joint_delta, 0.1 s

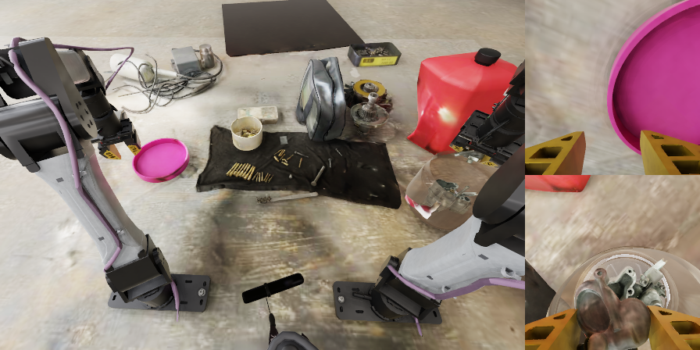R joints -35 85 71 -53 3 6, 275 -433 160, 29 -27 -92, -67 -74 0, 40. L joints 28 115 90 -66 0 4, 330 408 69, -1 0 -100, 42 -91 0, 36. Camera -107 5 553, 61 4 -79, 5 -100 -1

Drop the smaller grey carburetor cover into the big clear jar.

R471488425560475448460 L500500500500500500499
